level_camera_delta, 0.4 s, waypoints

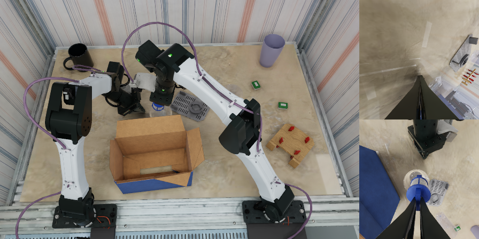R -69 753 508, -19 97 17, 22 -12 97, 8. L -154 921 567, 56 83 3, 80 -55 24, 0. Camera 936, -1 87 50, 100 1 0

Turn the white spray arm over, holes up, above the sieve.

R493511502499502500492 L439458475504502515500
